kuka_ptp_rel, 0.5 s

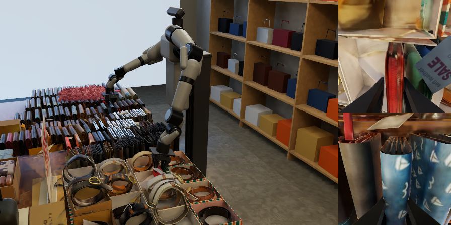R joints 40 81 30 -126 -18 9 -71, 356 -390 80, 0 0 -100, 100 6 0, 19. L joints -45 78 -89 -70 -6 -16 -14, 299 518 81, 22 -1 -98, -98 1 -22, 24. Torso joints 706. Base. Camera 669 1792 830, -29 -89 -34, -95 31 0

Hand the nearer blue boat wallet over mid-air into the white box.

R: PTP_REL {A1 3.98, A2 -2.33, A3 11.60, A4 -2.55, A5 2.14, A6 -0.83, A7 -7.05}
R: GRIP(0.0)
L: PTP_REL {A1 -4.74, A2 4.40, A3 -2.14, A4 -5.36, A5 0.01, A6 -0.02, A7 -2.23}
L: GRIP(25.8)
SET_base({forward 0.0, left 0.0, turn_left -0.06})
